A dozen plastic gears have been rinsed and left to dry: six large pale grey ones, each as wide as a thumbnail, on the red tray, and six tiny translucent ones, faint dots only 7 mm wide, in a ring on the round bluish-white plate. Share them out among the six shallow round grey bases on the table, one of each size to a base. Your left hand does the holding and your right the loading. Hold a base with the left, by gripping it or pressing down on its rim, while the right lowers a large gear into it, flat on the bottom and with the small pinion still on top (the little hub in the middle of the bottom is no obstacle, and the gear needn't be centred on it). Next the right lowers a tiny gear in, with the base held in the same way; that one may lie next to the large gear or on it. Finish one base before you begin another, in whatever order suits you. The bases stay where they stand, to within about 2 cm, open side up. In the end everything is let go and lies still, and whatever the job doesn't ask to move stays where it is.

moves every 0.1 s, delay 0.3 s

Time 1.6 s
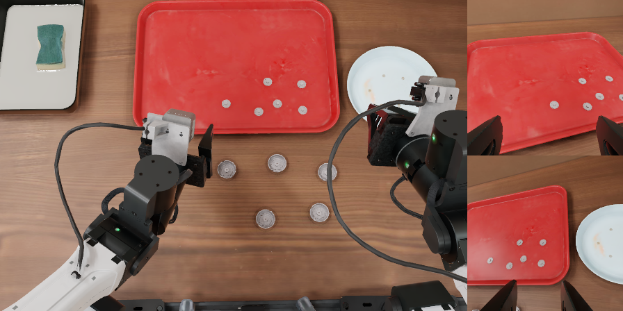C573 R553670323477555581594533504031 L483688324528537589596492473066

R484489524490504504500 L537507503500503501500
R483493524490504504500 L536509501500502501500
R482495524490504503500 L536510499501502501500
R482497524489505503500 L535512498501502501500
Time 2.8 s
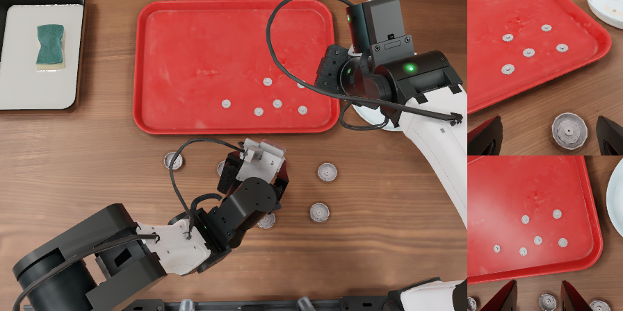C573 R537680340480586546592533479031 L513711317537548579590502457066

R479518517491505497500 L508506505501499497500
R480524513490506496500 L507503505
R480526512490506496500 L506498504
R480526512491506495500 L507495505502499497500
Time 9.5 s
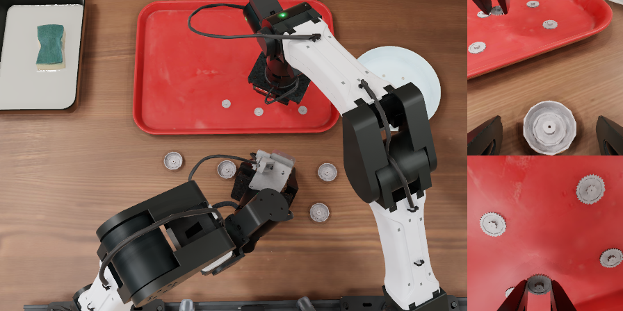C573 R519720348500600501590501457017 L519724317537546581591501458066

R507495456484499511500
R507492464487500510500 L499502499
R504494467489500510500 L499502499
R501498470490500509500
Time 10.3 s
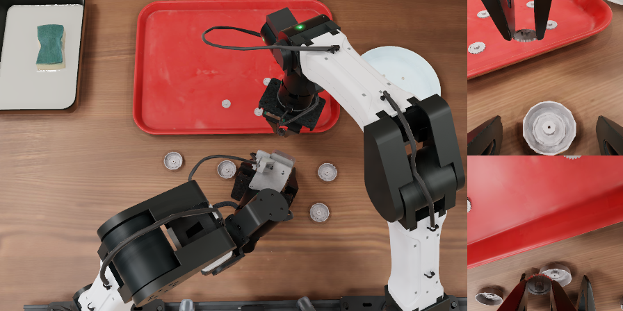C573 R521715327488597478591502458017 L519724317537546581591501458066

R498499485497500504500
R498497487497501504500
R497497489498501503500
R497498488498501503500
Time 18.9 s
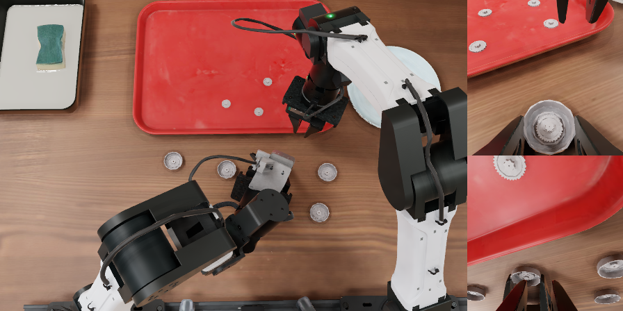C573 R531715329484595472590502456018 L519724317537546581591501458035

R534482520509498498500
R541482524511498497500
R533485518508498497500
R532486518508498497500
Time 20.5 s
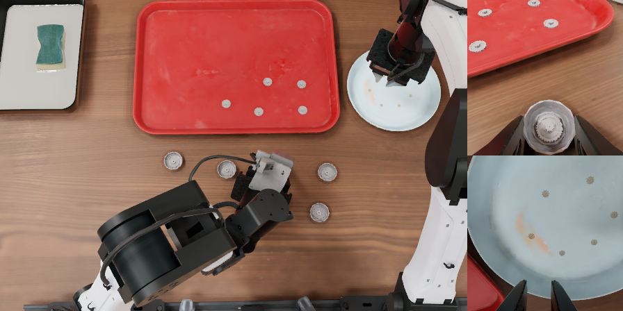C573 R570710353496600498589503455018 L519724317537546581591501458035

R520508509502498498500
R518510507
R518509506
R514504504
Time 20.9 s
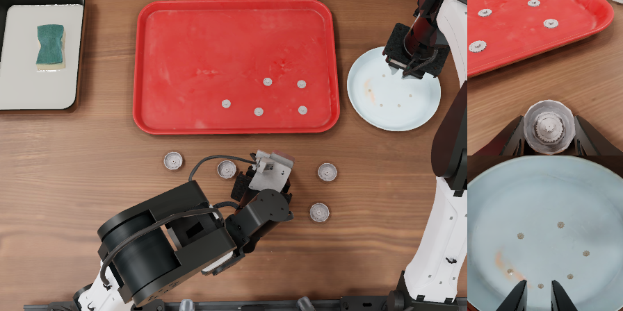C573 R578712358498600501589502455018 L519724317537546581591501458035

R511503503
R508504503
R508506502500499499500
R508509500
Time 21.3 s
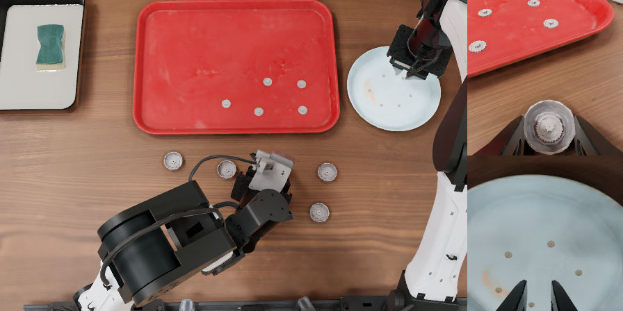C573 R581716359499600501590502456018 L519724317537546581591501458035

R508510500
R508507500499500499500
R507504498
R507502498
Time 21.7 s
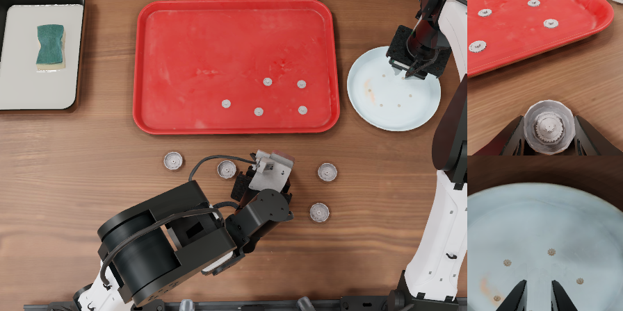C573 R581718360499600502590502456018 L519724317537546581591501458035

R507500499
R507500499
R507500499
R507500499
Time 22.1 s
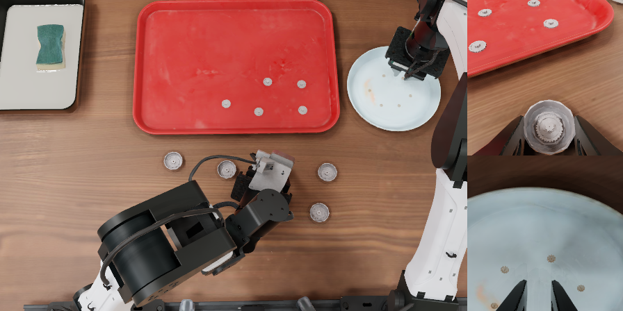C573 R582719360500600501590501456018 L519724317537546581591501458035

R507500499
R507500499
R506500499
R504499499
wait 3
R501502499
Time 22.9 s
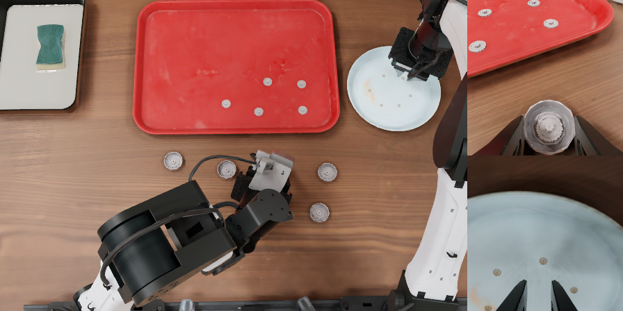C573 R583720360500600501590501456018 L519724317537546581591501458035

R502505499499499500500
R502507499
R503510500499500499500
R503510501499500498500
R503509501
R503510501
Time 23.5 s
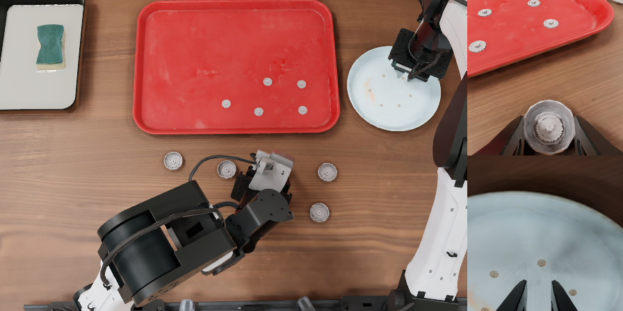C573 R583721360500600500590500457018 L519724317537546581591501458035

R502508501
R501508499499501499500
R500508497
R500509497498501500500
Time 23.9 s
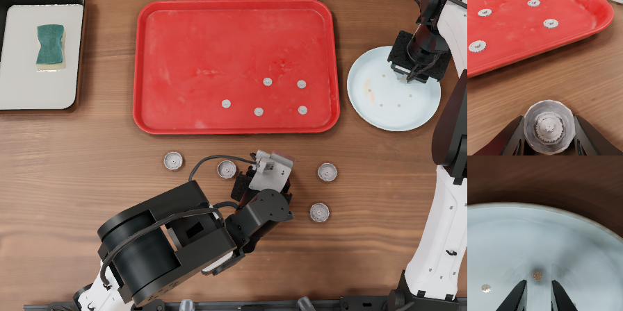C573 R584723360501600500590499457018 L519724317537546581591501458035

R499509496
R499510495497501500500
R499510495497501500500
R500500500500500500500
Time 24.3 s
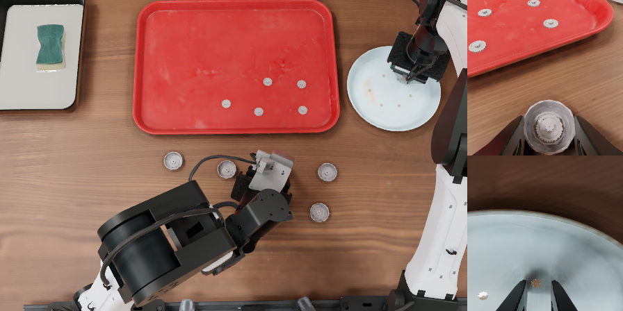C573 R585724361502600500590498457018 L519724317537546581591501458035

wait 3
R500500500500500500483
R500500500500500500483
hold
hold
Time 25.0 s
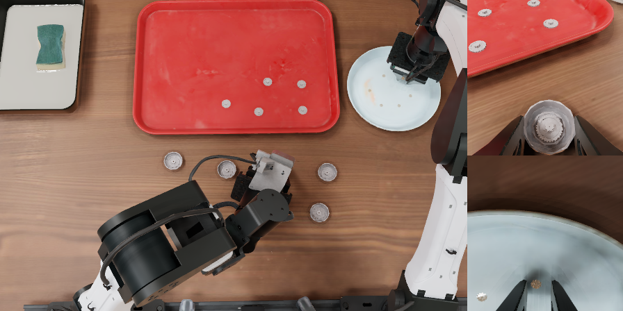C573 R585725360502600499590498457011 L519724317537546581591501458035

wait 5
R500485504504500500496
R501470508508500499496
R493457501508500500496
R485445494508500501496
R472448487505500502496
R462463479501500504496
R453479474497500505496
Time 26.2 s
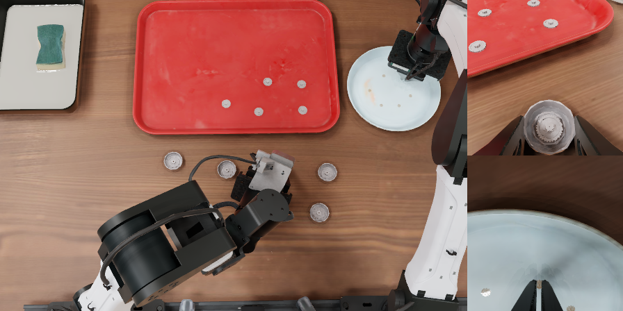C573 R585721361502600502590499457005 L519724317537546581591501458035

R463489479497500505496
R464489480498501505496
R462487477498502506496
R455486473496502507496
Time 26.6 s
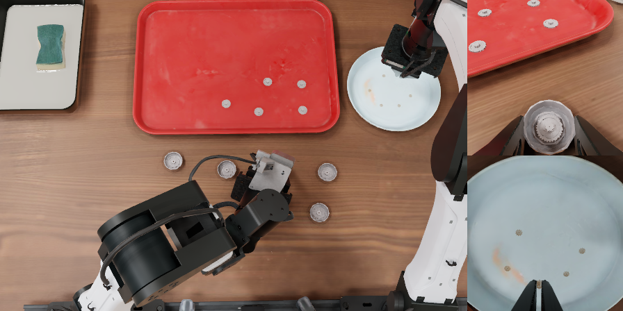C573 R576711356502600502591499458005 L519724317537546581591501458035

R463486480498501506496
R463487480498502506496
R461489476496502506496
R454489471495502507496
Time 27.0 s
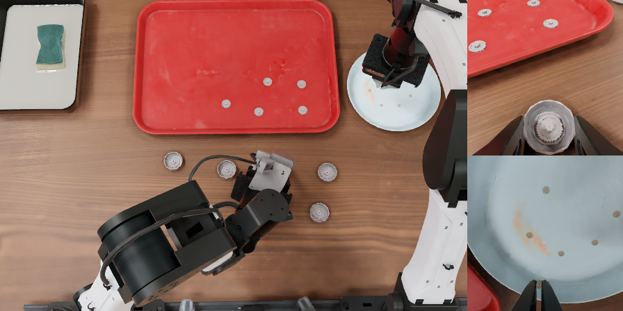C573 R568711351499600497591500458005 L519724317537546581591501458035

R463489478497501506496
R464489477497502506496
R462489475496502507496
R456489470495502507496
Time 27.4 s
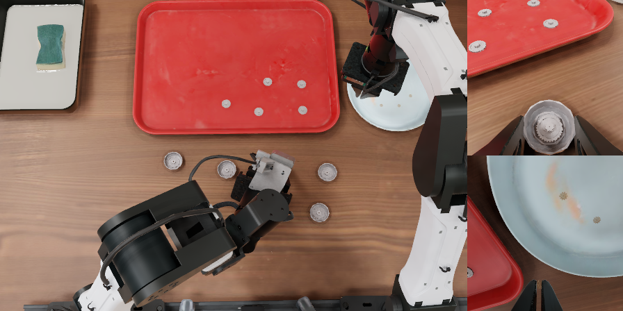C573 R557711345495599491591501459005 L519724317537546581591501458035

R464489476496502506496
R465490475496502506496
R463492473495503506496
R458493469494502507496
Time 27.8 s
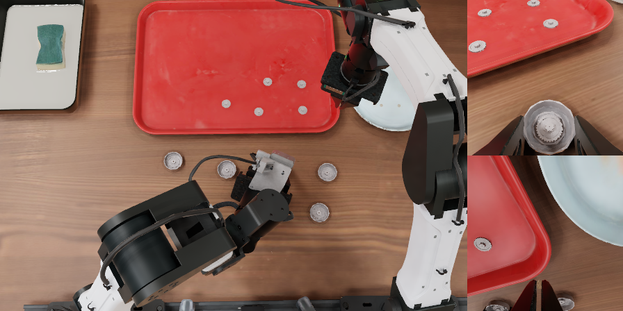C573 R547711340491599486591502459005 L519724317537546581591501458035

R465492474495502506496
R467494473495502506496
R467497471494503505496
R465500469494502505496
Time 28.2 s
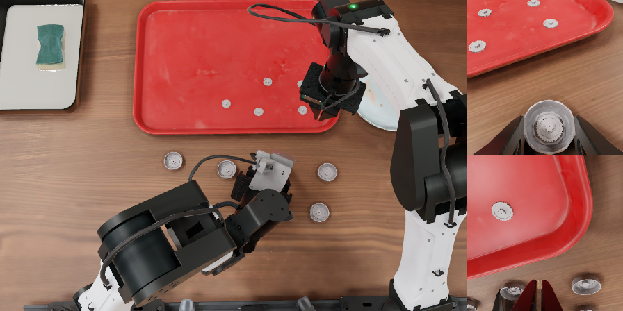C573 R538712335488598481591503459005 L519724317537546581591501458035

R469498474495502504496
R476500478496503504496
R481502481496503503496
R484504480496502502496
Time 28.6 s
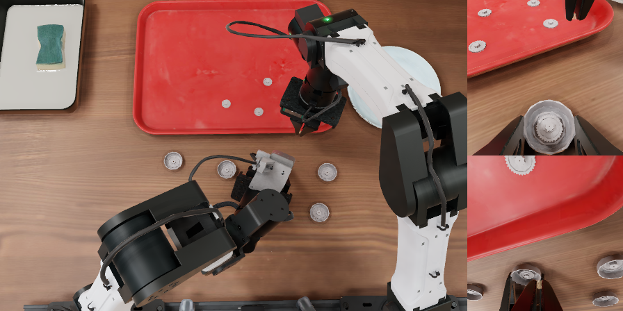C573 R528714327486596474591503459005 L519724317537546581591501458035

R484504481496502502496
R488502484497502502496
R490503486497502502496
R492504486497501501496
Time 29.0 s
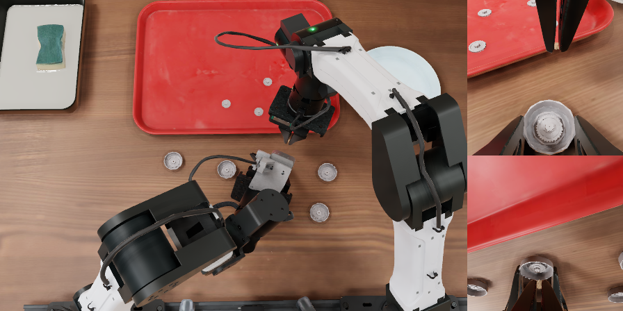C573 R524716324485595472591503458005 L519724317537546581591501458035

R492505485496501501496
R491506484496501501496
R491508484496501501496
R492507484496501501496
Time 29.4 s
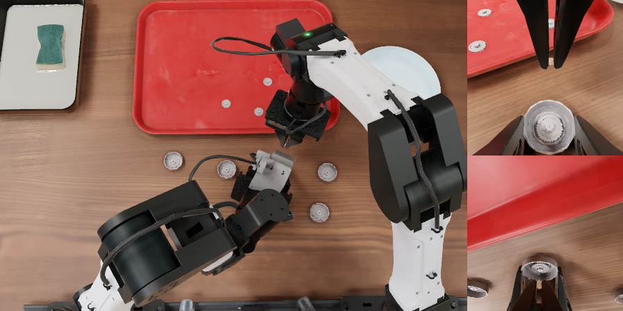C573 R522717323484595472590502457005 L519724317537546581591501458035

R494505485496501500496
R495504487496501500496
R495503488496500501496
R495503488496500501496
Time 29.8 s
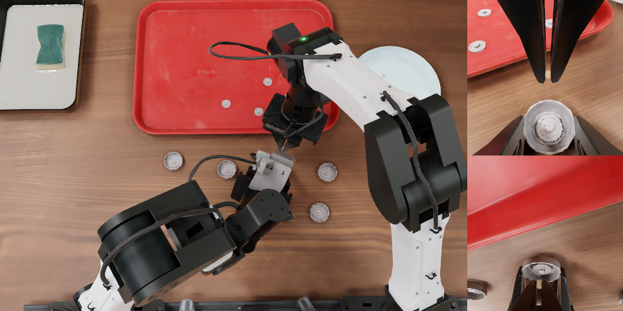C573 R521718321484594471590502457005 L519724317537546581591501458035

R494504489497500501496
R494504489497500501496
R495504488496500501496
R495503488496500501496
R495503488496500501496
R495504489497500501496
R495504489497500501496
R495503489497500501496
R495503488496500501496
R495503488496500501496
R495503489497500501496
R495504489497500501496
R495504489497500501496
R495503488496500501496
R495503488496500500496
R495503488497500501496
R495503489497500501496
R495503489497500501496
R495503488497500501496
R495503488496500501496
R495503488496500501496
R496496491498500501496
R497490493500500502496
R496492490499500502496
R495495488
R495496487
R494498486498500501496
R493499486
R491500486
R492502486498501501496
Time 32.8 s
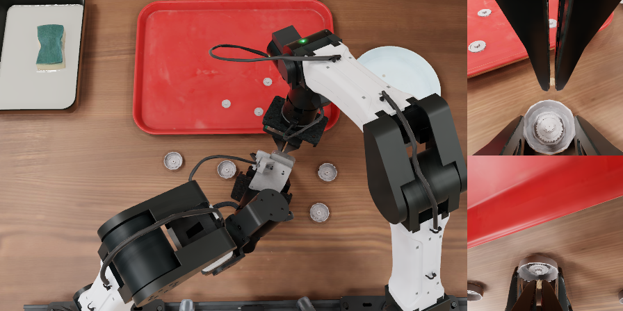C573 R522719320484594470590501457005 L519724317537546581591501458035

R493499488
R494498489
R494498489
R494498489
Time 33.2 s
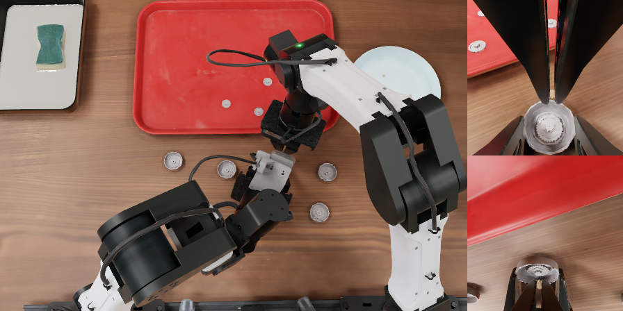C573 R521720319485594469591501458005 L519724317537546581591501458035

R494498489
R494498489
R494498489
R495496492
R496495495
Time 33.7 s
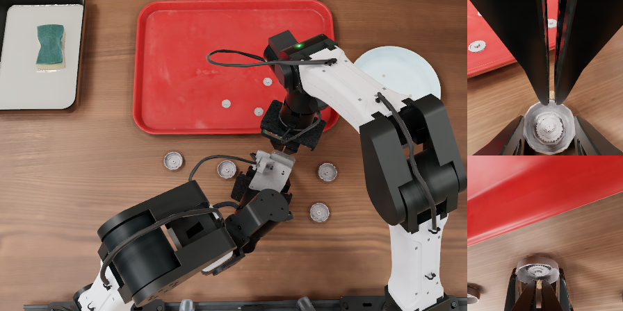C573 R521720319485594469590500457005 L519724317537546581591501458035

R496495495
R496495495
R496495495
R496495495
R497495496
R498495498
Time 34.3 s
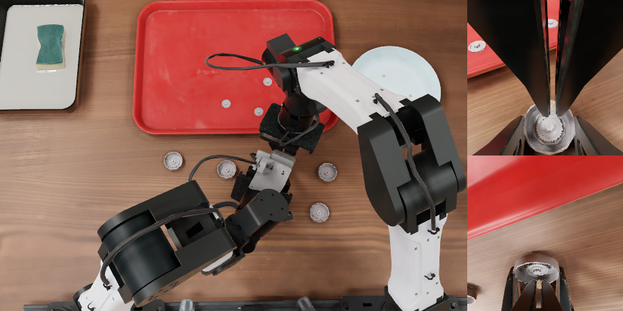C573 R520721317485593468590500457005 L519724317537546581591501458035

R498495500
R499497500
R499497500
R499497500
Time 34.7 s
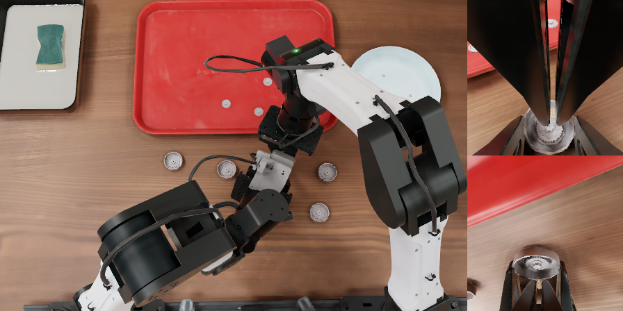C573 R520720316484593467590500457005 L519724317537546581591501458035

R499497500
R499497500
R499497500
R500498500
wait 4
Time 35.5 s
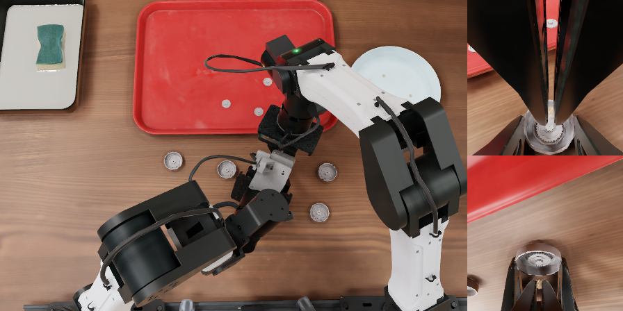C573 R519720316484593468590501456005 L519724317537546581591501458035

R499502503
R498504505
R498506505
R498509504
R498511503
R499512501497500500496
R500513498496500499496
R500515498496500499496
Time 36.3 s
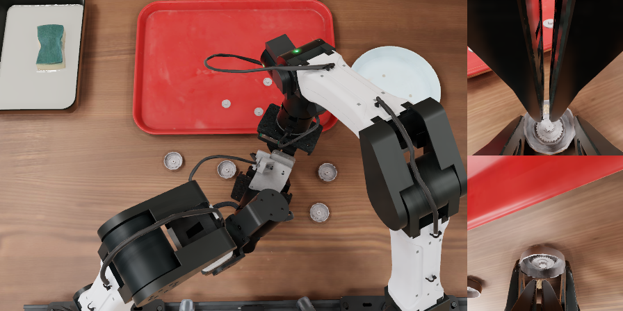C573 R519720317483594470590502457005 L519724317537546581591501458035

R501517498496500498496
R502518497495500498496
R502518496495500497496
R503518496495500497496
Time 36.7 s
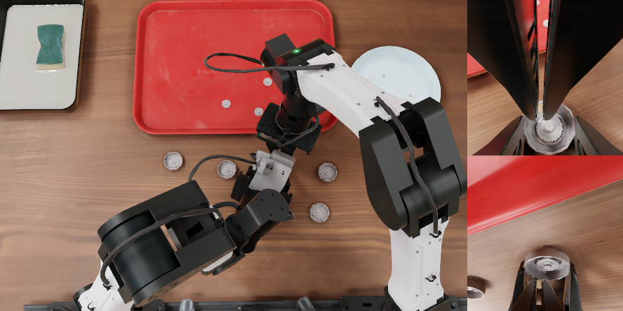C573 R518720318482594470590503456005 L519724317537546581591501458035

R503518496495500497496
R503518495494500497496
R503519495494500497496
R503518495495500497496
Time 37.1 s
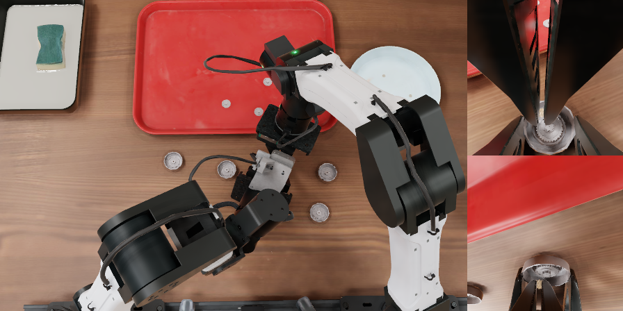C573 R519722317482593469590502456005 L519724317537546581591501458035

R503517496495500497496
R503517495495500497496
R503519495494500497496
R504520494494500497496
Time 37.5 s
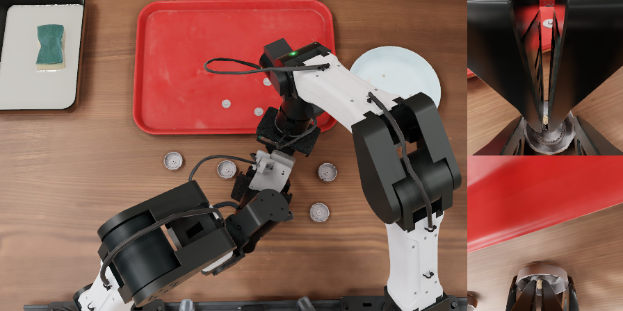C573 R519724317483593467590501456005 L519724317537546581591501458035

R500500500500500500496
hold
hold
hold
R500501500500500500514
R500501500500500500505
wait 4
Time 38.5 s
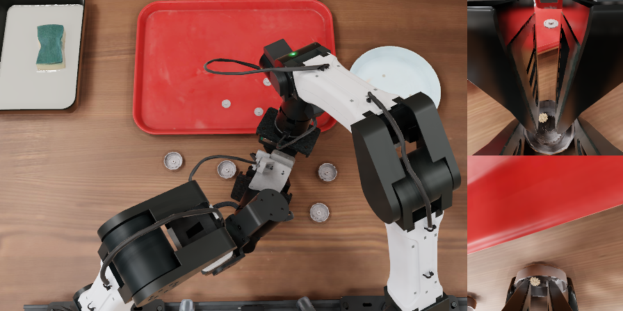C573 R519724317483593467590501456011 L519724317537546581591501458035

hold
hold
hold
R499491503503500501500
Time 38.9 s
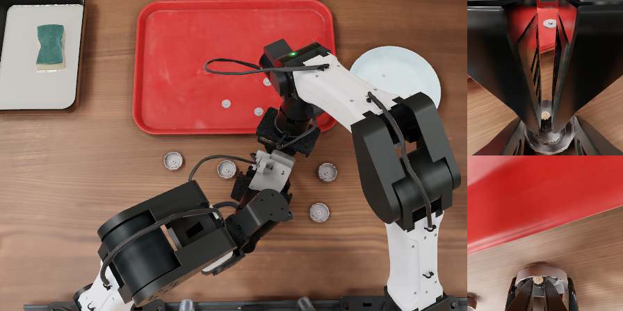C573 R519724317483593467590501456009 L519724317537546581591501458035

R497482506505500503500
R498476507505500503500
R499475508504500502500
R505472515504500501500
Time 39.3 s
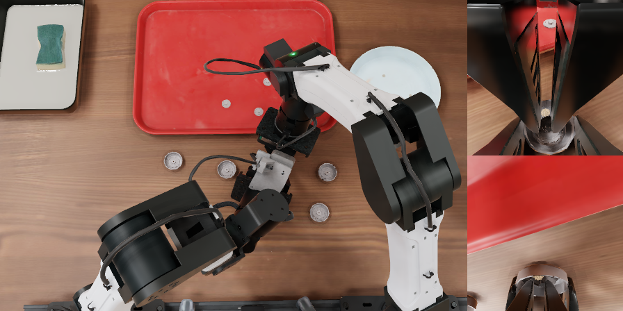C573 R519723317483593468590501456009 L519724317537546581591501458035

R508467526506500502500
R507470527508500502500
R508476537508501498521 L500500500500500500531
R508482543507502493521 L500500500500500500531
